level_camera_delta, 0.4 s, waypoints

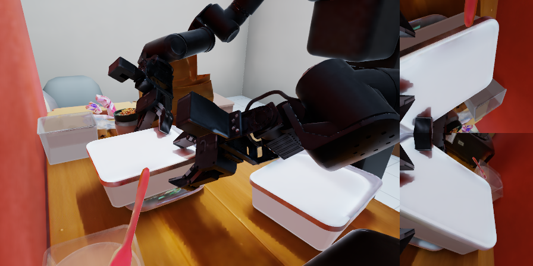R -105 254 529, 7 53 -84, -74 59 31, 73. L -37 256 421, -73 53 44, 4 -60 80, 72. Camera 341, 1 41 91, 100 -2 0

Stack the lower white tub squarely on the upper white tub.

R508496489500500500499 L495498513500501500499
